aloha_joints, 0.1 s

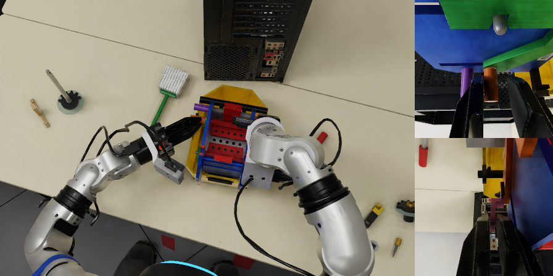R joints -103 -46 73 24 -26 -49 67, 378 -45 190, 50 6 -86, -12 99 0, 6. L joints -28 44 -18 3 40 -27 -4, 361 81 152, 72 -69 -1, -1 0 -100, 21. Camera 81 -28 942, 31 10 -95, 30 -96 0
[-0.481, 0.774, -0.309, 0.049, 0.692, -0.476, -0.068, 0.26, -1.794, -0.798, 1.274, 0.415, -0.462, -0.851, 1.161, 0.08]

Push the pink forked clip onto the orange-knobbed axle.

[-0.358, 0.918, -0.213, -0.040, 0.619, -0.518, -0.067, 0.32, -1.793, -0.798, 1.270, 0.414, -0.461, -0.851, 1.162, 0.23]
